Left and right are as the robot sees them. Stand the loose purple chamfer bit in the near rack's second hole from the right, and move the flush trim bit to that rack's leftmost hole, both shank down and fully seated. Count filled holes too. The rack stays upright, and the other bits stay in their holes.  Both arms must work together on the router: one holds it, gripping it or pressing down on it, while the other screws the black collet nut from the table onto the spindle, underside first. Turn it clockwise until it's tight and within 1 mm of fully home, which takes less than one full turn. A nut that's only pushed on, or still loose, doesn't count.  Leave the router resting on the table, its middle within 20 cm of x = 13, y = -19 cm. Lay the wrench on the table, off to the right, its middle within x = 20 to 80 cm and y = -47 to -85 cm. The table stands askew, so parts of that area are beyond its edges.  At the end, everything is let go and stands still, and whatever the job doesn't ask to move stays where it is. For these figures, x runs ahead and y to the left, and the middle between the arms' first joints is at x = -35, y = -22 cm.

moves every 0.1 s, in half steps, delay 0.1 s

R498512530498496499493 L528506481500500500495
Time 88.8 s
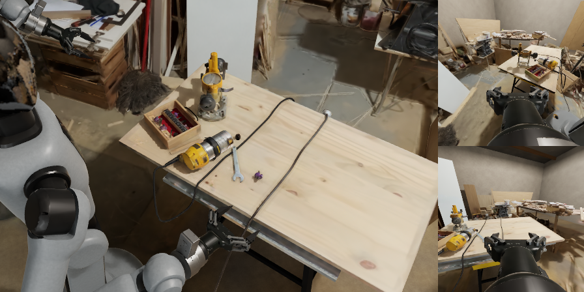C550 R521750394570526567569499428102e393758306 L380749579582557499500498400102e281722500

R498524562496490498493 L553514462500500500495
R494532591487472498474e591464450 L585522436510508498474e492494485
R495538601479458498478e638436429 L599524425521514499477e491494487
R495546601468454506464 L599528416531532500464
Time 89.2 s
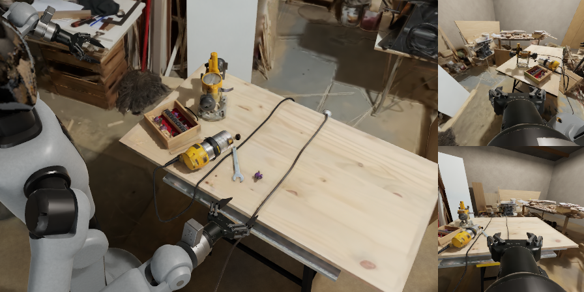C550 R520754407561529574578494438085e405755302 L392752572583556501499503400086e281722499

R496546599461456514475 L595524420539544498476
R500538597455460517467e730366485 L590526429534550504467
R503538591451464517478e737326516 L586528429526554511477
R511542571444470514483 L581526434522556523475
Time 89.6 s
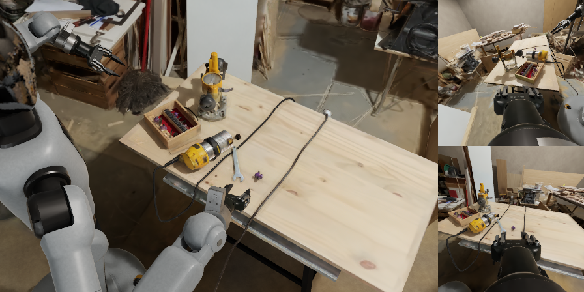C550 R518763428533554578594492466046e443737296 L411757557580559489468526409047e284720505

R506530550459480510493e655326552 L543518464511532517485
R515540555444476514500e681256604 L544514466511532519491
R525552560427472516500e699194674 L550526458514540534500
R534562569409466516500e701136758 L566524446518550543500
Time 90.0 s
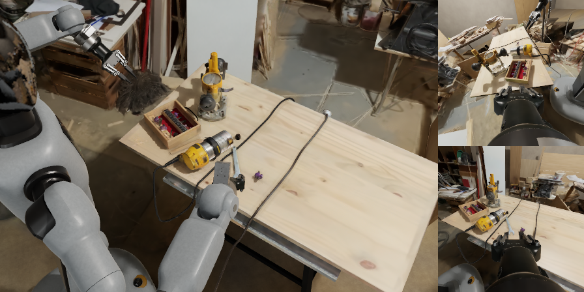C550 R512766443517564575598495482035e467721304 L422762548564573475439527425027e296711523

R551570571402464511500e684130803 L558526453519544550500
R579574561394466502500e652128840 L556526457520538553500
R615566534401478487500e607152818 L553524458522534554500
R650550514416492475500e558196781 L549526462523530557500
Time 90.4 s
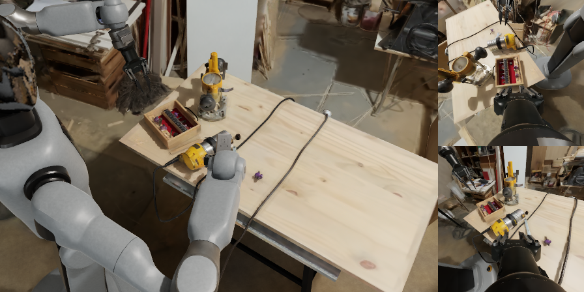C550 R498775465489575565599511504035e488704329 L434767537525593472413508451027e328695544

R665520485436502467500e511250710 L552530459522524554500
R643492475462508469500e483326630 L556532457521518551500
R579482482487506482500 L550534460514510534500e667436473
R513504488 L545530469511502519500
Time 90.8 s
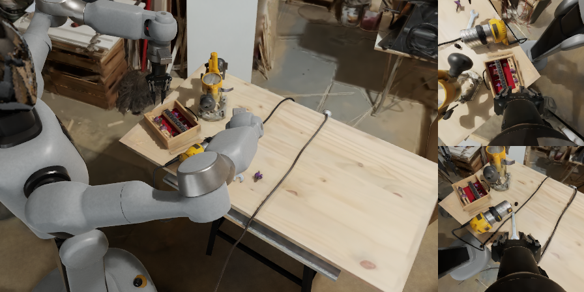C550 R516779465498592538600500504035e494670360 L445773527486598485408481466027e367682548

Re493480514 L523518489505498507500
Re493480514 L508506493
R504498497
hold
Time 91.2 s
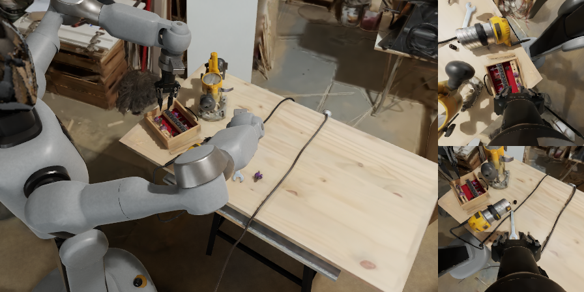C550 R517779465499593537600500504035e493667362 L449776524480597488409477466027e379678545

hold
hold
hold
hold
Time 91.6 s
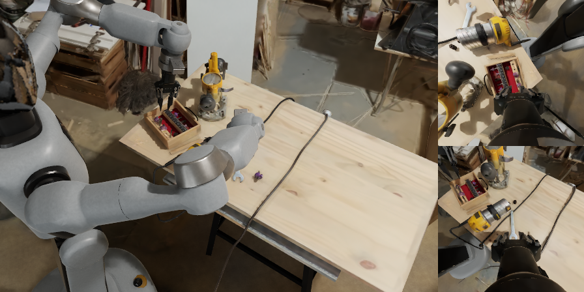C550 R517779464499593537600500503035e493667362 L449776524480597488409477466027e379678545

hold
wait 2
R499530515500496500500
R496558529500492500500
R493576530499492502500 L488520485500496500500
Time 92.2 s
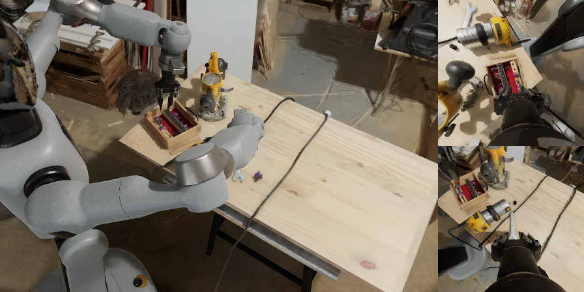C550 R517782467498593538600500505035e493668365 L449776524480597488409477466027e379678545

R496572529e506524564 L476538468500490500500e495480497
R500558522e500512556 L472552468e504478493
R503544513 L480550487
R504524505498500499465 L488532496501502503473
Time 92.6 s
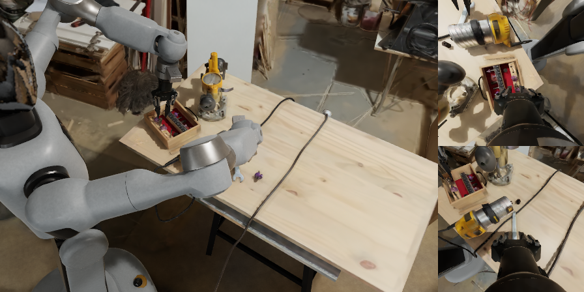C550 R516795472496593538600501508035e495672375 L446783520482597487410478462027e379676544

R502510501498500499465 L495512497499502502473
R502502501500500500476 L500500500500502500483
R500502500500500500486 L500500500500500500490
R500502500500500500486 L500500500500500500490
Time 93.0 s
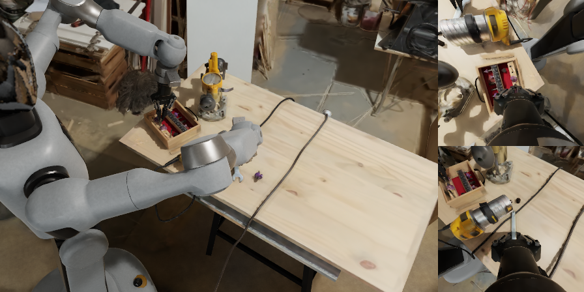C550 R516796473496593537600501508015e495673376 L445785519481597487410477462011e379676544

R500502500500500500486 L500500500500500500490
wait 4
R513472484 L500498500
R524442470 L502494501
R553420453 L504486502e508468488
R569420443 L504482505e511456483
R594446427e489470465 L505478507
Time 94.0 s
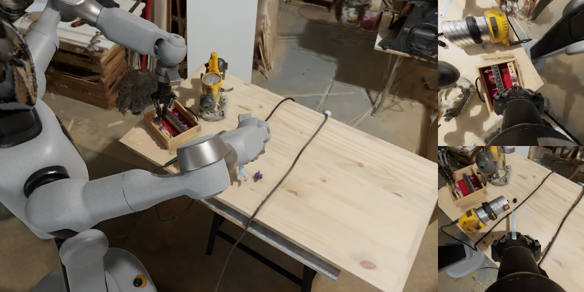C550 R520788468495593537600501509015e494668372 L445784519481597486410477462011e380675544

R610468417499502497490e496488473 L504478506
R617488407495502497490 L508460506
R618490410 L512444508e506444476
R615498411496504498490 L495452527509500487490e462436483
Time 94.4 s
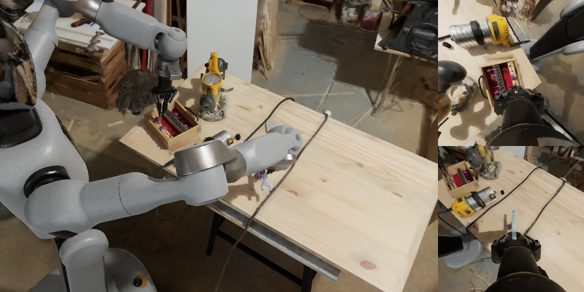C550 R541781450495593535599501510015e493667366 L447777520480597486410476462011e379669542

R617502407495504497490 L474468552519500476490
R613510412e519562494 L449498543517502480490
R612518413e523578498 L449518530514502480490
R574546448 L461532509508502488490
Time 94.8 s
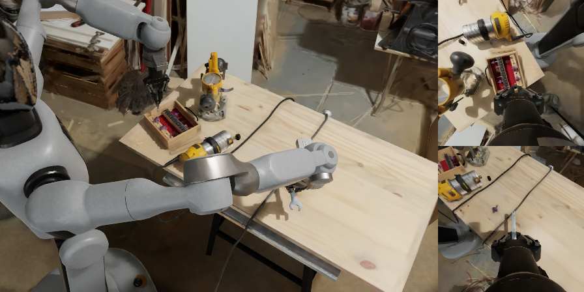C550 R562783432496595532599501510015e496675366 L442773530495600498408495460011e366661541

R542568474 L476538490e489496499
R509566496 L491524491e513484491
R502552501 L494508499
R503522504500500500522
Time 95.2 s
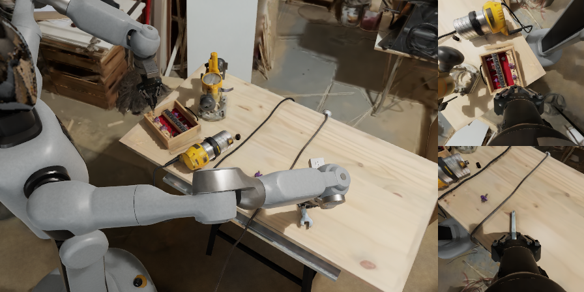C550 R570795427497594533600500509015e498687368 L438778530498600500408498461011e360662542

R501506503500500500522
R502496505500500500519
R501496503500500500506
R501496503e501504494
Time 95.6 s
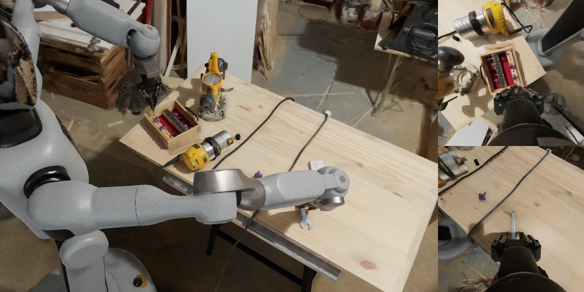C550 R570797427497595532600500509035e499689368 L438778530498600500408498461011e360662542

Re500504491
hold
R495470502
R489440503
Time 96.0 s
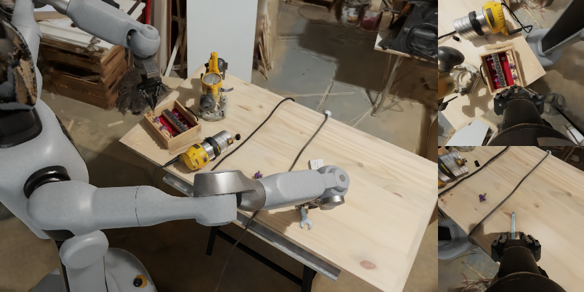C550 R570796428497595533600500509035e498688367 L438778530498600500408498461011e361661542

R468416524505504498500
R442416538510508498500 Le510482489
R411432556513510500500 Le511478488
R397446569518512500500e477464414
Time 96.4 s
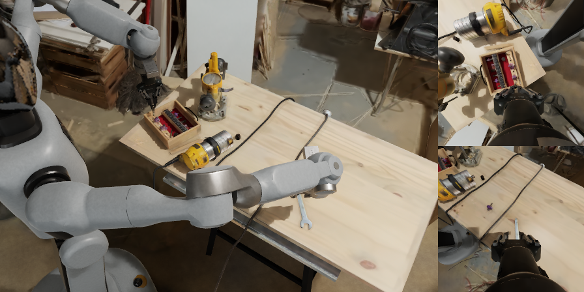C550 R563782432500593536600499502035e496677359 L438778530498600500408499461011e361660541

R387466572517510502506e479488418
R385474576519510503506
R400500572515508501505
R414520562512506499500 Le514476487
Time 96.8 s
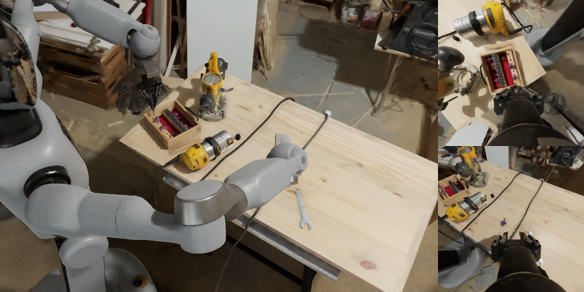C550 R544776445504588547600500491040e492673346 L438778530498600500408498461011e362659541

R444542543506502501500 Le514474487
R467550530e510512525
R492530516e506500523
R499508506
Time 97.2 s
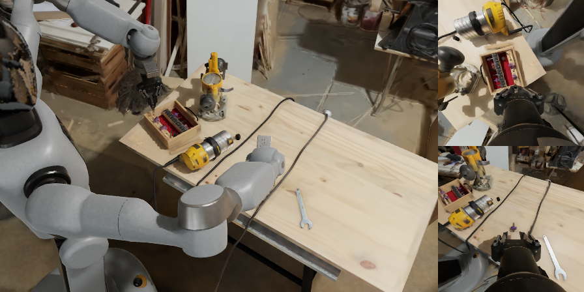C550 R534784453504586550599502489041e493676345 L438778530498600500408499461011e363656539

R504494505
R504492506
R504492505
R504494505
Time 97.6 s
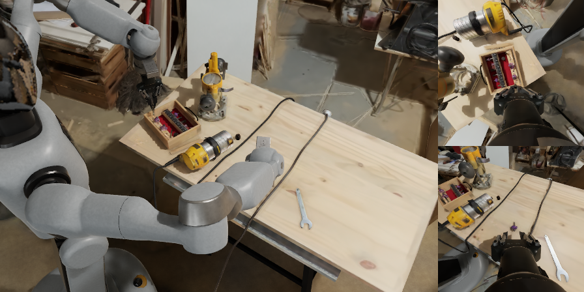C550 R533785453504587550599501489041e493676347 L438778530498600500408498461011e363656539

R504494506
R501496503
hold
hold
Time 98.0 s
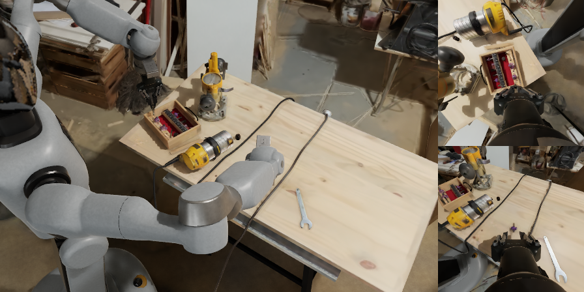C550 R534784453505586550599501489041e493676347 L438778530498600500408499461011e363656539

hold
L499504497
L499510493
L496510494499498502490
L496510495
L498510499e512488490
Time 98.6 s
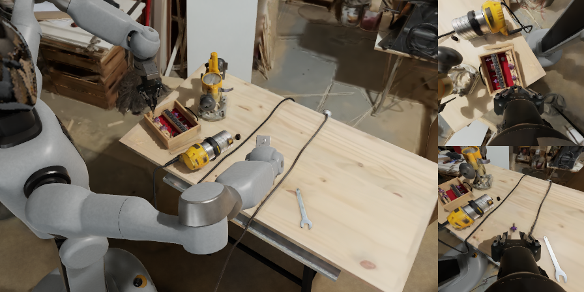C550 R534785453505586550599501490041e493676347 L438779529498600500408498461011e364656539

L498508499e513482488
L497504501
hold
L498504499
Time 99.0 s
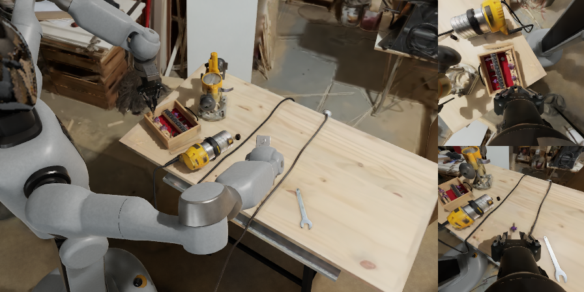C550 R534785453505586550599501490041e493676347 L438781529498600500408498460011e366654537

L498504499
L496504498e509486491
L496504498e511484488
L496504498
L496506498
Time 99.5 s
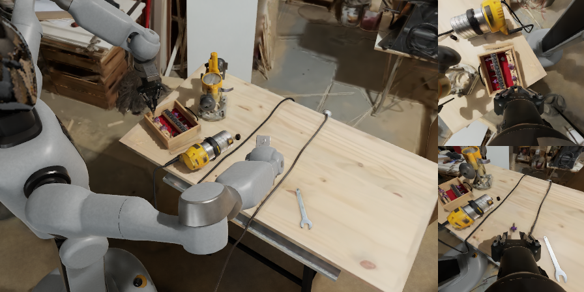C550 R534785453505586550599501490041e493676347 L438781529498600500408498460011e367652536

L500500500
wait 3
L496500498
L495500497
L493500496
L493502496
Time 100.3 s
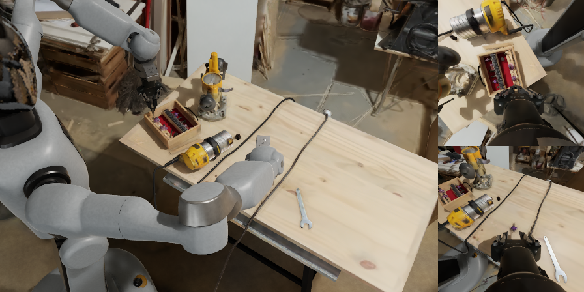C550 R534785453505586550599501490041e493676347 L438781529498600500408498460011e367652536

L496502500
L496504500498500504490e514488489
L497506501493500510490e535490489
L500500500500500500490
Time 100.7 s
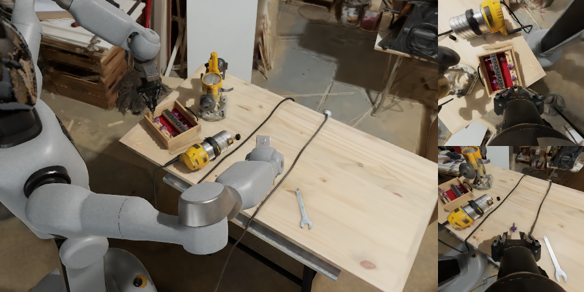C550 R534785453505586550599501490041e493676347 L438781528497600499408496461011e368651535

L500500500500500500490
L496500495
hold
hold
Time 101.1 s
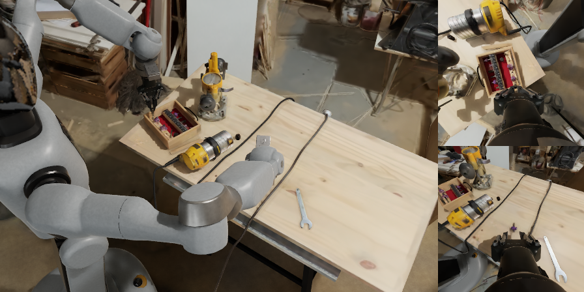C550 R534785453505586550599501490041e493676347 L438781528496600498408495461011e370650534

hold
L500496500
L500492500
L503492504502498496490
L504492509505498494490
L499496506505498496490
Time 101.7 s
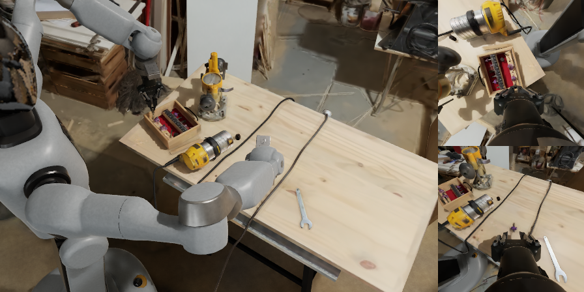C550 R534785453505586550599501490041e493676347 L438780528496600498408496461011e369650534

hold
hold
hold
hold
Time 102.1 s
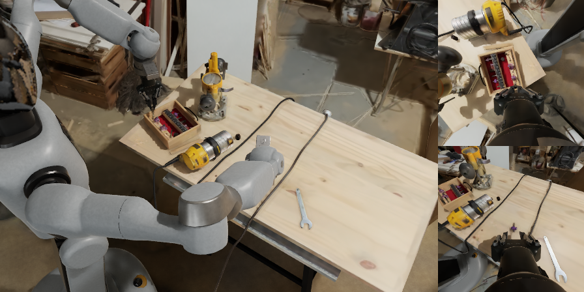C550 R534785453505586550599501490041e493676347 L438779529498600500408498460011e368649534

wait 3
L500504500
L497508496
L496508495
L497506496
L498506499
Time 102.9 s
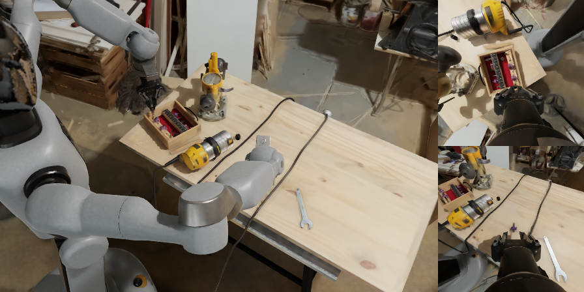C550 R534785453505586550599501490041e493676347 L438780529498600500408499460011e368650534

L498506499e511490492
L498504499e512488490
L499502497
L499504497
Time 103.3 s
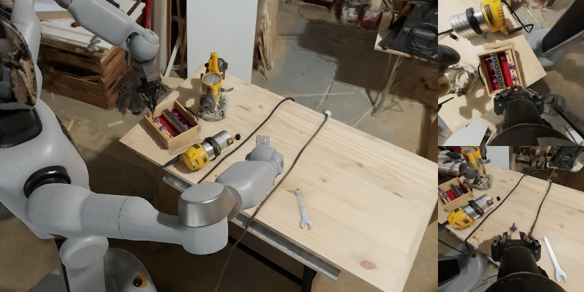C550 R534785453505586550599501490041e493676347 L437781529498600500409499460011e369648533

L500500500
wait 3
L498500499
L497500496
L496500495
L494500495
L497502496
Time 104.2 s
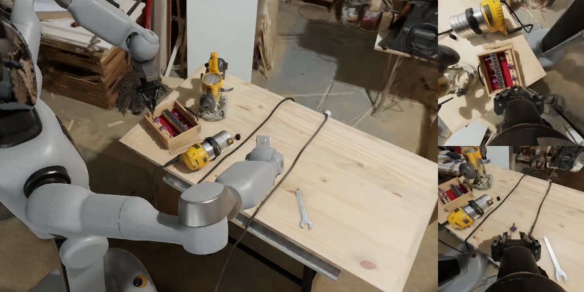C550 R534785453505586550599501490041e493676347 L437781529498600500408498460011e369648533

L501502498498500504490e515492492
L503504499493500510490e534498490
L503504504488500514490
L505504507487498516490
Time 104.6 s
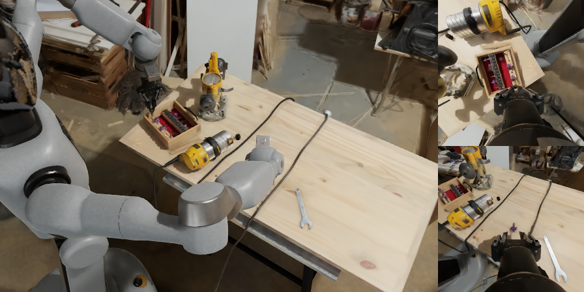C550 R534785453505586550599501490041e493676347 L437781528493600496408493460011e373648532

L510504507489498517490
L510506507489500517490
L510506507487500516490
L508506506494498508490
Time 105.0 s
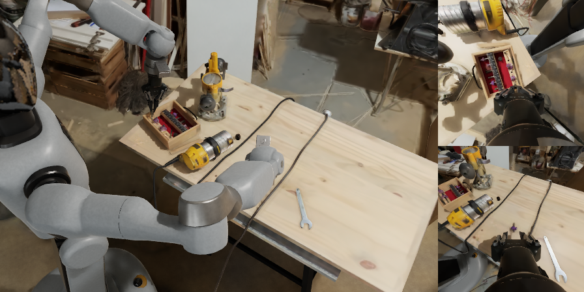C550 R534785453505586550599501490041e493676347 L437783529481597487410477462011e382651532

L504508505
L500510500
L499512497
L498510499
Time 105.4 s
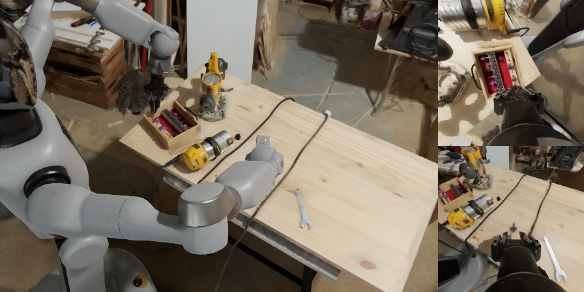C550 R534785453505586550599501490041e493676347 L438784529479597486411475461011e385653532

L498506499
L500506500
L500506500
L500504500
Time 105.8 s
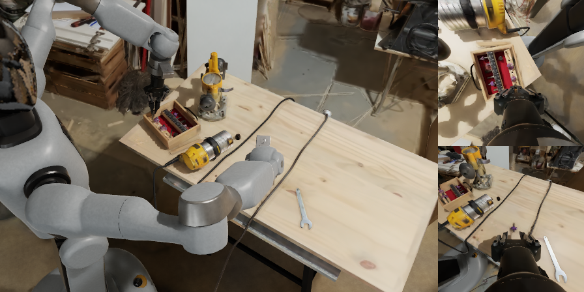C550 R534785453505586550599501490041e494676347 L437785529479597486411475461011e385654532

L500504500
L500504500
L500506500
L498506499
L498508499
L500500500
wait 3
R504528518500502500500 L500500500500500500515
R510556537 L500502500500500500515
R503560538 L500502500500500500512
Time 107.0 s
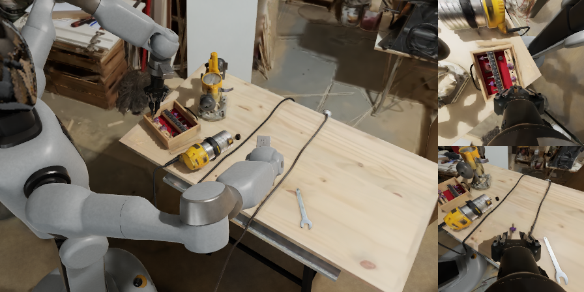C550 R535788455506586550599500489041e494677349 L437785529479597486411475461017e385654532

R505546530
R505522516501502498460 L505478503
R501508507501502498460 L510456507
R498500504502500501470e498486513 L514442512489494486507
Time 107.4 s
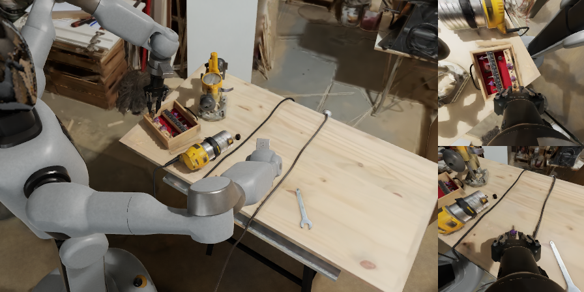C550 R536795460506586550599500488029e497682355 L437783529478597486411474461024e383654533

R499498502502500501473e499482515 L512444511475490474507
R503500499498500499473 L492460512465484464506
R502500501498500499473 L486472511460482459500
L478480509457480458500
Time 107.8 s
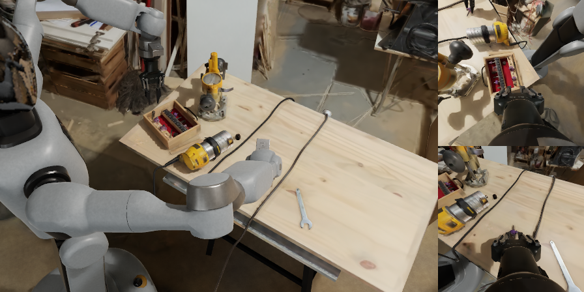C550 R535795460506586550599500488028e496680356 L439774531496596471410484459031e367654537

L478480507457482458500
L473482509461484462500
L473480513466484465500
Re497488510 L486486511481490479500
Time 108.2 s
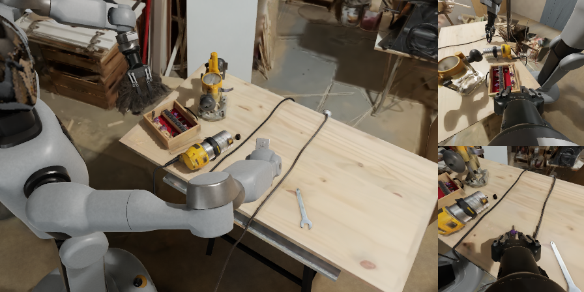C550 R535795460506586550599500488028e496680357 L433770533530577444414497450031e337673544

Re498488508 L495496504494496495500
L504492502
hold
hold
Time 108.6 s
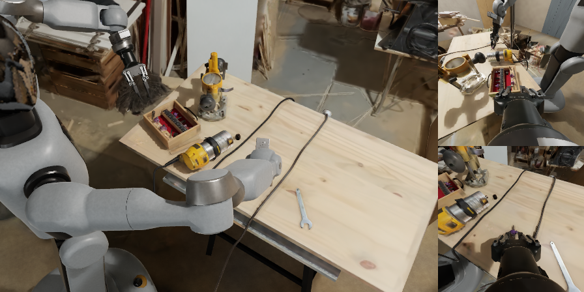C550 R535795460506586550599500488028e496678358 L432769534536572441415499447031e329680544

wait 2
R494464504
R489430508500498500490
R471400521502472487490
R457394527500448478490
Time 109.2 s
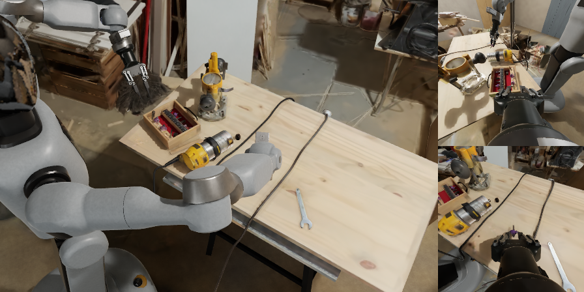C550 R534787461505586550600499492028e495673357 L432769534536572440415499447031e329679544

R449412530500430469490
R452430532501418462490
R446452526501416462490e490478506
R446458531502416461490e494488504
